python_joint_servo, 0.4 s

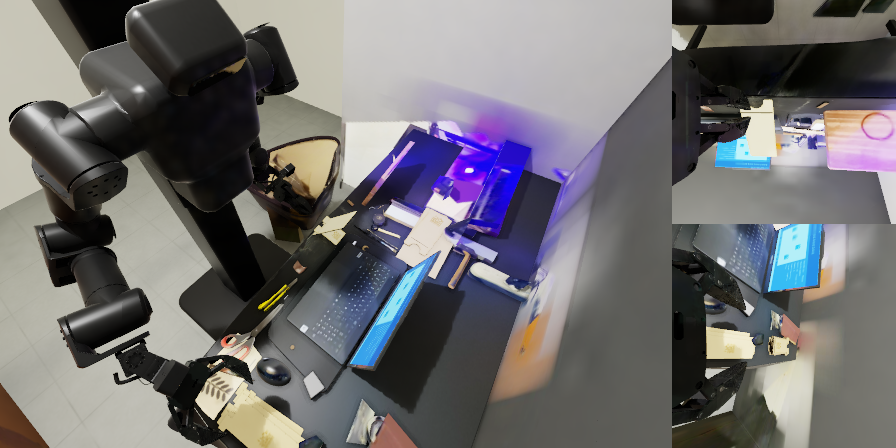R joints 31 -12 -22 -130 -6 40 32, 375 -334 201, 78 23 -59, 27 -96 -2, 95. L joints 60 16 -15 -82 112 -13 -57, 31 272 60, 94 6 -34, 34 2 94, 14. Camera 563 -273 930, -37 50 -78, 80 59 1
right.servo_j([0.540, -0.207, -0.392, -2.263, -0.107, 0.703, 0.559])
right.gripper.move(0.095)
left.servo_j([1.042, 0.277, -0.260, -1.435, 1.953, -0.235, -0.996])
left.gripper.move(0.014)

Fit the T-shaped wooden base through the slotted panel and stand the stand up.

left.servo_j([0.986, 0.299, -0.245, -1.428, 1.974, -0.214, -0.945])
left.gripper.move(0.013)
